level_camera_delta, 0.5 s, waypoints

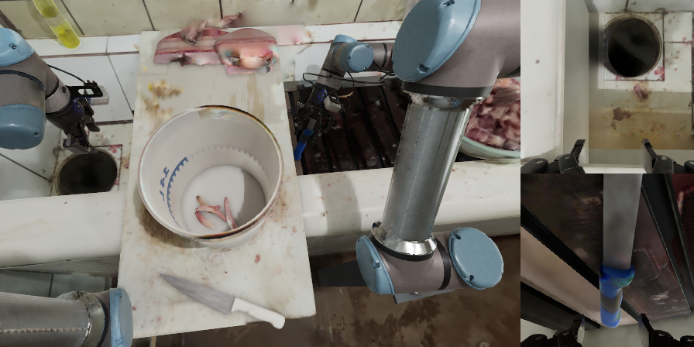R 193 817 476, -31 66 -68, 91 0 -42, 59. L -415 672 364, 0 100 0, -10 0 100, 61. Camera 758, 5 92 38, 100 -5 0

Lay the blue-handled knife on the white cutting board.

R498530492500500500501 L500500500500500500499
